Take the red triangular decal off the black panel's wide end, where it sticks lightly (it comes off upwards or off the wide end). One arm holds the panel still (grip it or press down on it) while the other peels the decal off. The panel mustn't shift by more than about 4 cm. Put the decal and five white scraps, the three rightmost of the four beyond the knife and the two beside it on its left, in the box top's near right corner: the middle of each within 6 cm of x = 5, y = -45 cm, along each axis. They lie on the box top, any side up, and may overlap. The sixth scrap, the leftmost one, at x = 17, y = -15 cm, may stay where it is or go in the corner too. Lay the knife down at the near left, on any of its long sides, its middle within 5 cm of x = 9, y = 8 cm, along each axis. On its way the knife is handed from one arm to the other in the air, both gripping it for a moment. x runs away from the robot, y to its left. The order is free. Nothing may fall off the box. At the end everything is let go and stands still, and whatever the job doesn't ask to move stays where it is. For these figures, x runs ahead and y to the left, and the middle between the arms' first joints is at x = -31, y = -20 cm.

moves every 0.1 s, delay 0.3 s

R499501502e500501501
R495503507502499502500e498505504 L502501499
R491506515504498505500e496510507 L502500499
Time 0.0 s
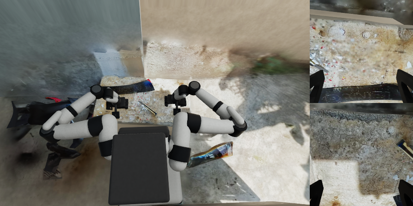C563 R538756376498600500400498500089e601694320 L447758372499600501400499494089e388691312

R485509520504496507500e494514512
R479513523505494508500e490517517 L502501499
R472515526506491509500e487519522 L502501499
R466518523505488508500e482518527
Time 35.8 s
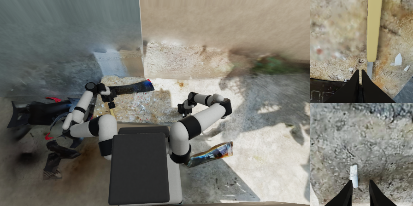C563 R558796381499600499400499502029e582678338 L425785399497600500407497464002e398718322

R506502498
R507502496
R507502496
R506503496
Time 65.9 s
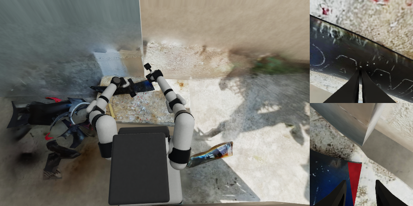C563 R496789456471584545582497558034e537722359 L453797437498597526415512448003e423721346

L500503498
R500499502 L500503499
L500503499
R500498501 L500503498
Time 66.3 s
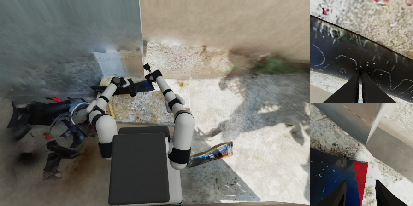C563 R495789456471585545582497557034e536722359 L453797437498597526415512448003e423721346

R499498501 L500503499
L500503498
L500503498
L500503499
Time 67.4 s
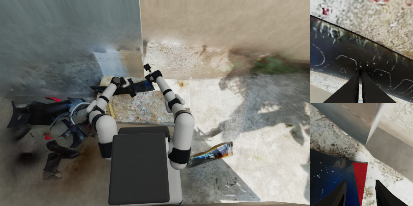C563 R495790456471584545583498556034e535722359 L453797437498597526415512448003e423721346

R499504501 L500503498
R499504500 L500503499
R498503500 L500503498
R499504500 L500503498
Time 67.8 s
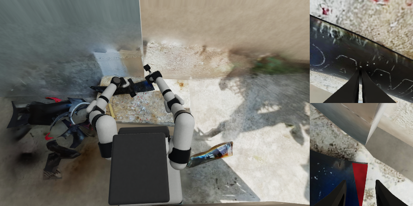C563 R495792456472584545583498556034e534721359 L453797437498597526415512448003e423721346

R499505500 L500503499
R499505500 L501503499
R499504500 L500503498
R499504500 L500503498
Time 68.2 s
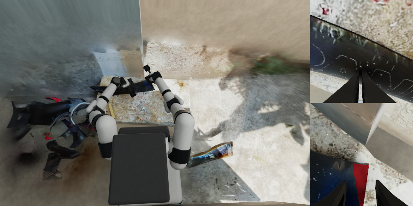C563 R495794456472584546583497556034e534721360 L453797437498597526415512448003e423721346

R500506499 L500503498
R500500500 L500503498
R500500500500500500500 L500503498
L500503498
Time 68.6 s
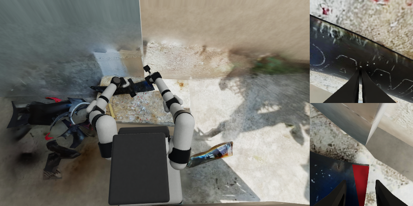C563 R495794457471584546583497556034e533721360 L453797437498596526415512448003e423721346

L501503499
R500503499 L501503499
R500504499 L499503498
R500503500500500500495 L500503498
R501504499500500500495 L500503498
R502503499500500499493 L500503498
R501503499500500499493 L500503498
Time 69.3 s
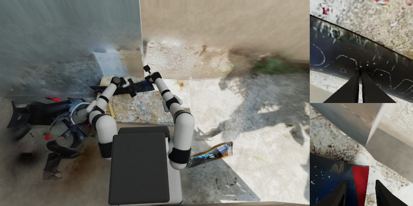C563 R494794457471583547583498556030e532721360 L453797437498596526415513448003e423721346

R501503498499500499493 L500502499
R502503499499500499493 L500503499
R503503499500500500493 L499503498
R501502499500500500493 L499503498
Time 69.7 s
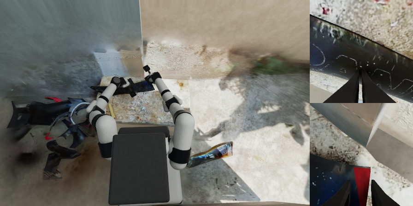C563 R494794457471583547583498556022e532721360 L453797437498596526415513448003e423721346

R502503498499500500493 L500503498
R500502498499500500494 L500503498
R500501499499500500495 L499502498
R500501499500500500495 L500502498
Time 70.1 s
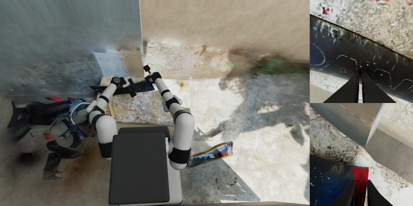C563 R495795457471583547583497556014e532721360 L453797437498596526415513448003e423721346

R499501499500500500506 L500502498
L500502498
L501502498
L501502498
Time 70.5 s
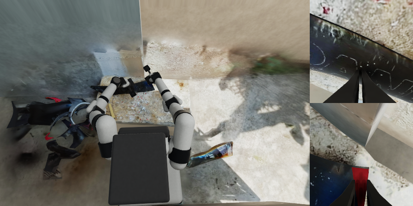C563 R495795457471583547583497556013e532721360 L453797437498596526415513448003e423721346

L501502499
L501502498
L499502498
L500502498
L501502499
R500499499 L501502498
R501498499 L500502499
R502495500 L500502499
R503493500 L499502499
R505487501 L499502498
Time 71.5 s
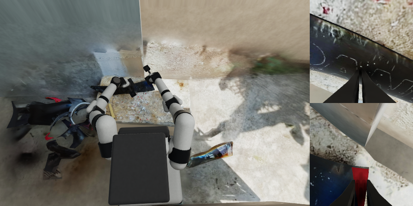C563 R495794457472584547583497556013e533721360 L453797437498596526415513448003e423721346

R507482503 L499502498
R512471496503499502500 L500502498
R515465487504498503500 L501502499
R523467481504499502500 L500502499
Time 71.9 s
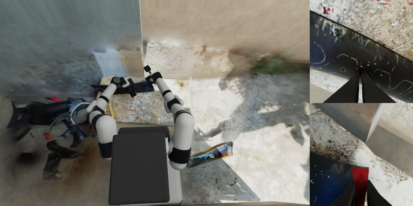C563 R497791455471584545583499556013e540724357 L453797437498596527415513449003e423721346

R527472478504500501500 L499502499
R522470477504500502500 L499502499
R520466479504499502500 L498502499
R515477491504500501500 L498502499
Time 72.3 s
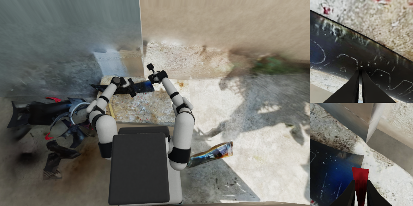C563 R503780448468582548582499557013e552729352 L453797437498596527415513448003e423721346

R508490500 L498502499
R501496502 L498502498
R499493504 L498502499
R498491505 L499502499
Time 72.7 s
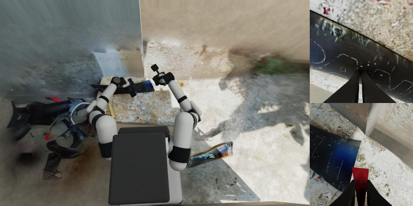C563 R508773442466580550582499558013e561732347 L453797437498596527415513448003e423721346

R498491505 L499502499
R499494504 L498502499
R499494503 L498502499
R499495503 L498502499
R500496502 L498502498
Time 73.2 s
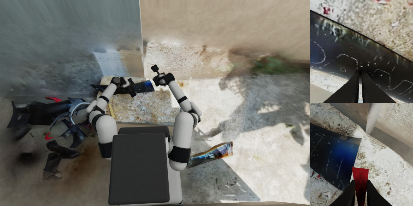C563 R508773442466580550582499558013e561732346 L453797437498596527415513448003e423721346

R500498501 L498502499
L499502499
L499502499
L499502499
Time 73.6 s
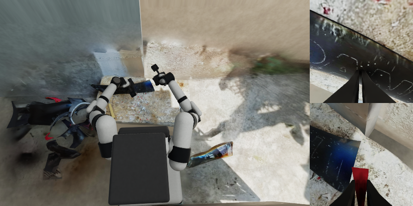C563 R508772443466579551582498558013e561732347 L453797437498596527415513448003e423721346

R502502499e502500499 L498502499
R506506497501499500500e508500495 L498502499
R513514493503498499500e516500489 L498502499
R521523488504498497500e524499483 L499502499
R525533478503497497500e530498477 L498502499
R530535473503497497500e534495473 L498502498
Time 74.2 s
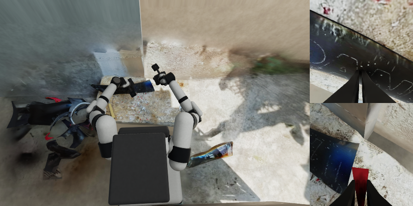C563 R510771444464576554581496558013e565731344 L453797437498596527415513448003e423721346

R534536467503497498500e537491470 L498502499
R533537459502497499500e537486468 L500502499
R534537451500498499500e536481466 L499502499
R534533447499498500500e534477467 L498502499
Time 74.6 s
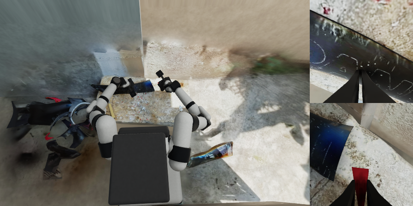C563 R519782435462573558578491562013e577729336 L453797437498596527415513448003e423721346

R533528445499499502500e530472468 L498502498
R534525443498501502500e526469471 L499502499
R533520444497502502500e522468474 L499502499
R530514449497503502500e517469478 L499502499
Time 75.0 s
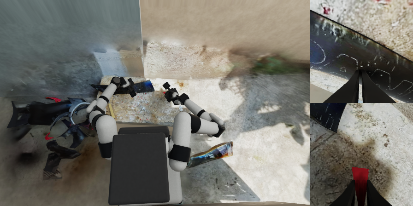C563 R531793417458570558576492565013e591720324 L453797437498596527415513448003e423721346

R526509455497504502500e513471483 L498502499
R522507461497504502500e509475487 L498502499
R517505471497503501500e506481491 L498502499
R511504481e503488495 L498502499
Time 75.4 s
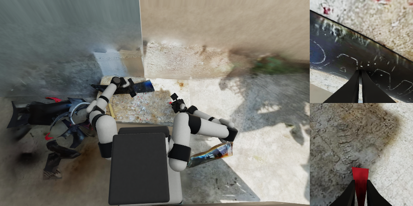C563 R543797397456569558578498562013e599708315 L453797437498596527415513448003e423721346

R504503490e501495498 L498502499
R501503495 L498502499
R501502497 L498502499
R501502497 L498502499
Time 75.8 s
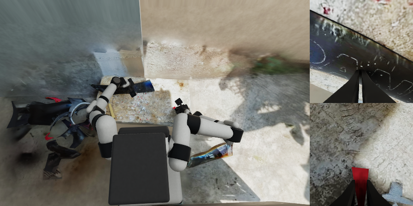C563 R547798391457570557579499561013e600703313 L453797437498596527415513448003e423721346

R501502497 L498502499
R501502497 L498502499
R500502497 L499502499
R500501498 L499502499
L498502499
L498502499
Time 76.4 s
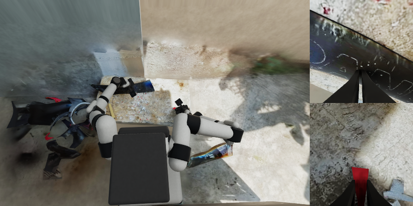C563 R547798391457570557580499561013e601703313 L453797437498596527415513448003e423721346

L498502499
L498502499
R500501500500500501523 L498502499
R500501500500500501523 L498502499
R501501500500500500515 L498502499
L498502499
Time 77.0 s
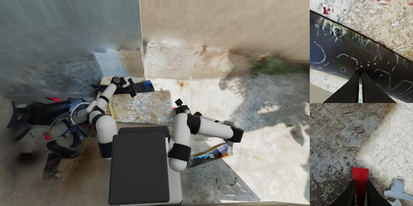C563 R547798390457570557580499560021e601703313 L453797437498596527415513448003e423721346

L498502499
L498502499
L498502498
R500492500500500500510 L498494499
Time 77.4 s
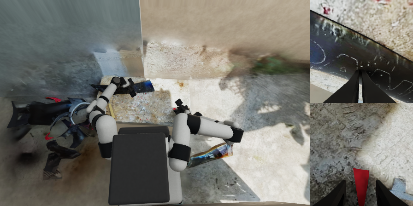C563 R547798390457570557580500560035e601702313 L453797437498596527415513448003e422721346

R500485500500500500510 L500487499
R504471498500500500531 L495474494500499501522
R509461497501500500527 L492461492501500500522
R518457494501500499535 L484456487502500500537
R522458491500500499522 L477457483502499501526
R515475494500500499512 L484472489501499501514
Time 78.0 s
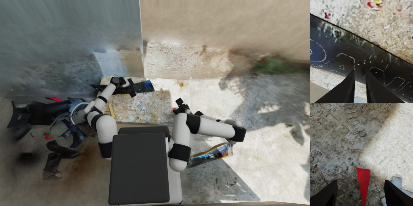C563 R548789389457570557580501560068e601693312 L454791433499597525415513449023e417719343

R506490499 L491487498
R498499500 L500494502
R498499499 L502494503
R498499499 L502494503
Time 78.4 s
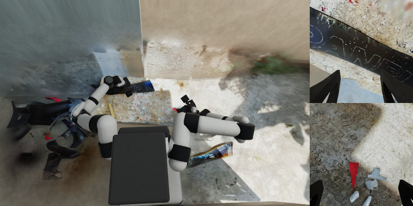C563 R555778387458570557580499560089e601679310 L448781428498596526415512448049e408714338

R497500500 L501494503
R497499500 L501496502
L501496502
L501497501
hold
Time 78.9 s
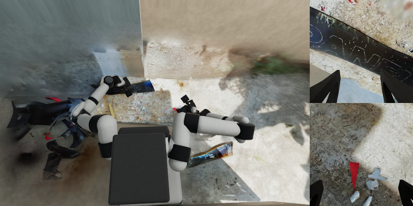C563 R554778387458570557580499560089e601679310 L448781428498597526415512448049e408714338

hold
hold
hold
hold
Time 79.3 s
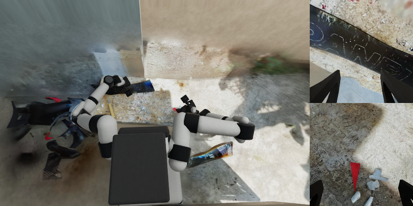C563 R554778387457570557580500560089e601679310 L448780428498596526416513448049e408713338

hold
hold
hold
hold
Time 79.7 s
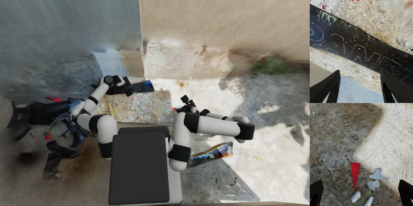C563 R554778387457570557580500560089e601679310 L448780428498596526416513448049e408713338

hold
hold
hold
hold
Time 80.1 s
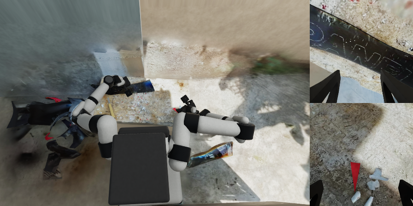C563 R554778387457570557580500560089e601679310 L448780428498596526416513448049e408713338

done
